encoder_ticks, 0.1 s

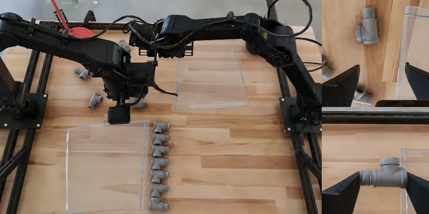R joints -15 136 114 -57 35 71, 227 -3 68, 59 0 -81, 0 -100 1, 53. L joints 3 104 73 -58 0 -2, 14 134 68, 0 0 -100, -100 -8 0, 59. Camera -289 18 749, 39 -1 -92, 1 -100 1
1875,3593,3342,1404,2443,2854,53,2077,3236,2875,1388,2045,2026,59

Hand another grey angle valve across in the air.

1874,3607,3342,1419,2444,2851,12,2078,3248,2861,1408,2047,2027,59
